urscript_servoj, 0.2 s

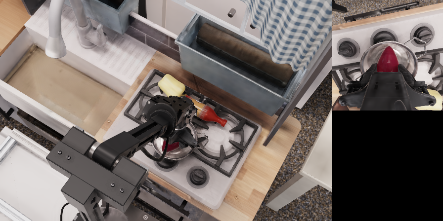R joints 1 6 44 0 42 -171, 246 1 53, 1 0 -100, 18 98 0, 36. Camera -5 -130 881, 32 20 -93, 53 -85 0
servoj([0.0148, 0.1086, 0.7756, 0.0006, 0.7414, -2.9829])
rq_move(89)

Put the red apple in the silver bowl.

rq_move(112)
